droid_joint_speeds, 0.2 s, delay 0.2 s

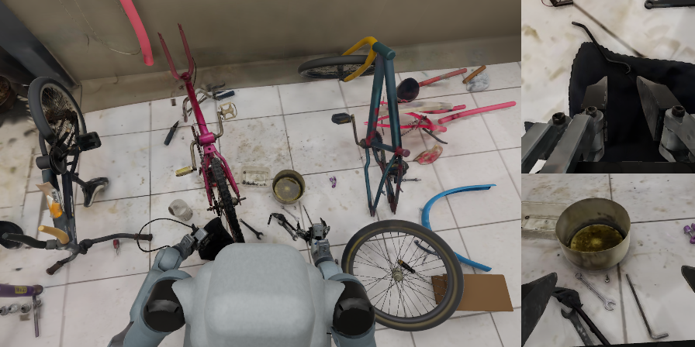R joints -114 72 28 122 12 -14 4, 296 -217 226, 79 10 -60, 13 -99 0, 101. L joints 105 -59 -32 -102 0 14 30, 244 244 100, 47 -39 -79, -65 -76 -1, 25. Camera 63 -2 1463, 34 0 -94, 2 -100 0

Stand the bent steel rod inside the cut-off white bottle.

[0.00, 0.00, 0.00, 0.00, 0.00, 0.00, 0.00, 0.00, -0.05, 0.00, 0.05, 0.09, 0.02, -0.06, 0.01, 0.76]
